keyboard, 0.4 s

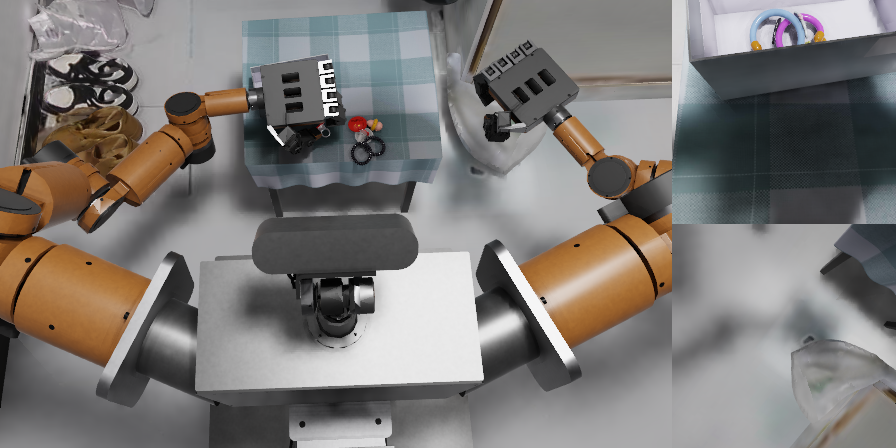R 323 1155 681, -8 99 8, -5 7 -100, 34, tips -96 -77 145, -93 -111 149, -68 -127 147, -37 -90 43, -19 -109 36. L -34 1210 668, 12 99 10, 73 -16 66, 12, tips -98 81 142, -92 108 143, -53 102 135, -37 90 42, -19 109 34. Camera 1279, -1 94 34, 100 1 0

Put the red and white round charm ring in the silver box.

R> x1 L> a4 r3 w6 i1 e1 j2 x2
